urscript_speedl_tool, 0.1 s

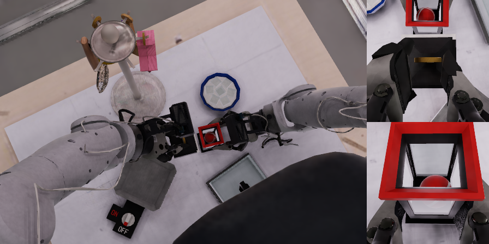R 73 1101 197, -90 37 -23, -25 0 97, 47. L -5 999 176, 68 72 18, 26 0 -97, 23. Camera 1134, 0 98 21, 100 0 0

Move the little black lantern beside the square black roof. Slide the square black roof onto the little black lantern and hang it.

speedl(in_tool([0.000, 0.000, 0.000, 0.00, 0.00, 0.00]), a=5) # right
rq_move(187) # right
speedl(in_tool([0.000, 0.000, 0.000, 0.00, 0.00, 0.00]), a=5) # left
rq_move(236) # left
